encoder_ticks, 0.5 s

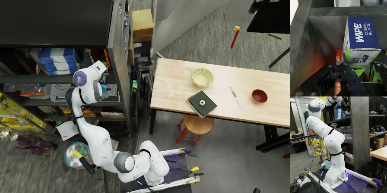R joints -66 -50 56 -88 32 102 15, 537 248 566, 60 -20 -77, 27 96 -4, 29. Camera -170 107 1564, 44 -9 -89, -17 -98 1
1293,1478,2688,1047,2417,3212,2219,29

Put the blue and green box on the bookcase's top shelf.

1268,1505,2736,1047,2439,3272,2206,0
